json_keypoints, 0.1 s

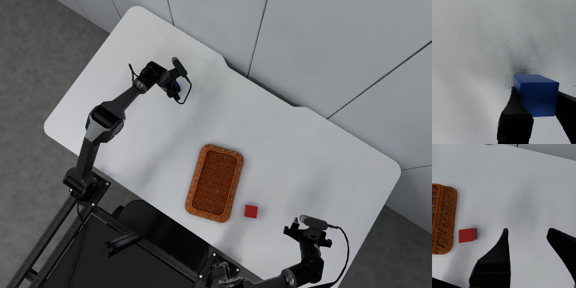R 310 -451 195, 51 14 -85, 27 -96 0, 65. L 506 259 51, 16 -6 -99, -39 -92 -1, 48. Camera 211 -145 1432, 14 9 -99, 54 -84 0
{"right": {"points": [249.1, -468.4, 296.4, 298.9, -410.2, 194.8, 322.0, -492.2, 194.8]}, "left": {"points": [486.8, 265.8, 169.1, 492.2, 227.5, 50.5, 518.8, 290.5, 51.0]}}

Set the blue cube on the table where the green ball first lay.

{"right": {"points": [248.9, -468.3, 296.5, 298.8, -410.0, 194.8, 322.0, -492.4, 195.0]}, "left": {"points": [484.5, 265.9, 162.5, 499.4, 247.7, 44.1, 509.1, 270.7, 44.4]}}
